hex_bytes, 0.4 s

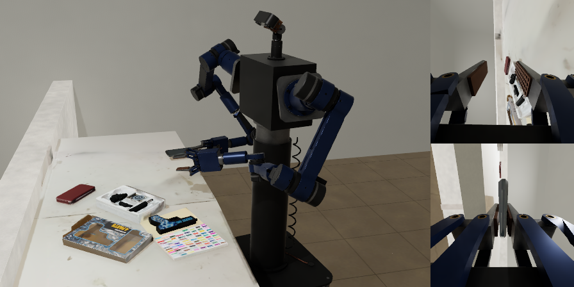R -103 822 2159, -89 1 -45, -1 -100 1, 10. L -151 712 1722, -94 20 27, 20 98 -1, 45. Base. Head -8 55. Camera 853, 0 34 94, 100 0 0

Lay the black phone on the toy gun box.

9D8AF6A7C87BC428ADFFF800800800800800800662800800800800800
